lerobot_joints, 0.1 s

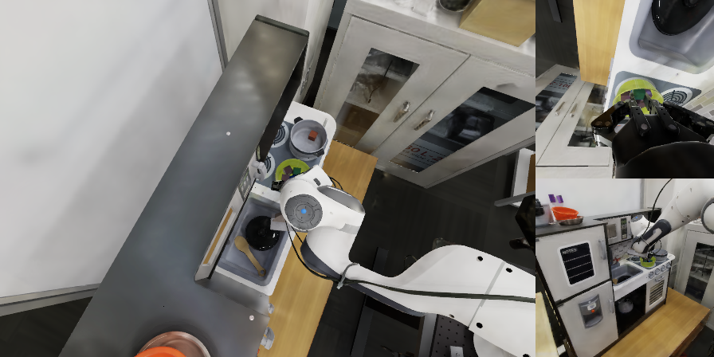R joints 2 47 -17 -80 -15 136 76, 753 -218 50, 11 -41 -90, 97 25 1, 25. Camera 744 28 841, 11 -28 -95, -93 -36 0
{"j1.pos": 1.8, "j2.pos": 47.2, "j3.pos": -17.1, "j4.pos": -80.3, "j5.pos": -15.3, "j6.pos": 135.7, "j7.pos": 75.7, "grip.pos": 28}

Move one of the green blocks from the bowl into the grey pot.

{"j1.pos": 2.0, "j2.pos": 44.4, "j3.pos": -17.1, "j4.pos": -80.3, "j5.pos": -15.4, "j6.pos": 132.8, "j7.pos": 74.7, "grip.pos": 1}
